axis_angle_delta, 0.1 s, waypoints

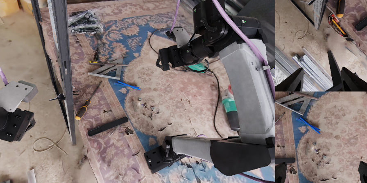R 276 -293 317, 46 1 -89, 0 -100 -1, 90. L 227 187 252, 25 -15 -96, -59 -81 -3, 46. Camera 22 23 675, 40 -36 -84, -38 -90 20

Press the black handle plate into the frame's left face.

left position: -2.3 -4.9 -3.2; rotation: 0.21 0.27 -0.94 18.3; gripper: 4.6
